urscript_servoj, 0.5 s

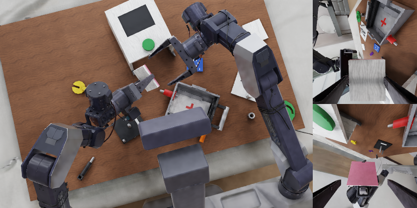R joints 18 130 -123 58 66 72, 394 -53 227, -28 93 -25, -88 -35 -31, 93. L joints -36 107 -49 -50 -20 135, 378 5 213, 42 -82 -38, 12 47 -88, 66. Camera 136 39 1342, 15 -4 -99, -28 -96 0
servoj([0.3165, 2.2680, -2.1538, 1.0071, 1.1512, 1.2528]) # right
rq_move(5) # right
servoj([-0.6215, 1.8737, -0.8551, -0.8703, -0.3453, 2.3648]) # left
rq_move(78) # left

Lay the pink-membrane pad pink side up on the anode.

servoj([0.3151, 2.2680, -2.1535, 1.0070, 1.1520, 1.2546]) # right
rq_move(2) # right
servoj([-0.6112, 1.9425, -0.7775, -1.1476, -0.4323, 2.3246]) # left
rq_move(187) # left
